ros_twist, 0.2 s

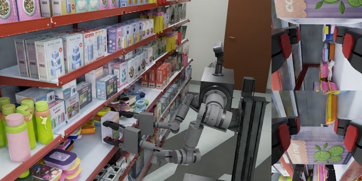R 795 -127 -199, 99 12 0, 0 1 -100, 106. L 811 68 -191, 97 -26 1, 2 4 -100, 106. Base. Camera 62 1697 774, 29 -89 -34, -95 -31 0

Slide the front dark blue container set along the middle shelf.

right_twist: {linear: {x: -0.048, y: 0.008, z: 0.034}, angular: {x: 0.00, y: -0.04, z: 0.00}}
right_gripper: {position: 0.106}
left_twist: {linear: {x: -0.054, y: 0.009, z: 0.016}, angular: {x: 0.00, y: 0.00, z: 0.00}}
left_gripper: {position: 0.106}
cmd_vel: {linear: {x: 0.000, y: 0.000}, angular: {z: 0.00}}
